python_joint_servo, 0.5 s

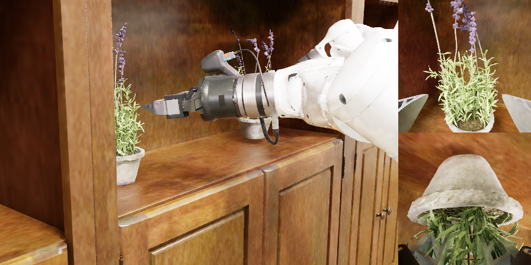R joints 111 71 -84 -83 161 -37 -56, 622 -224 92, 69 39 -61, -55 83 -10, 21. L joints 75 -49 -37 -113 -42 0 73, 532 225 158, 94 33 -12, 33 -94 1, 85. Camera -91 884 284, 61 -76 -19, -78 -63 0
right.servo_j([1.943, 1.241, -1.469, -1.452, 2.812, -0.654, -0.970])
right.gripper.move(0.021)
left.servo_j([1.308, -0.856, -0.651, -1.969, -0.733, -0.009, 1.274])
left.gripper.move(0.085)

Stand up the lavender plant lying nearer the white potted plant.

right.servo_j([1.944, 1.336, -1.369, -1.424, 2.766, -0.677, -0.988])
right.gripper.move(0.000)
left.gripper.move(0.087)
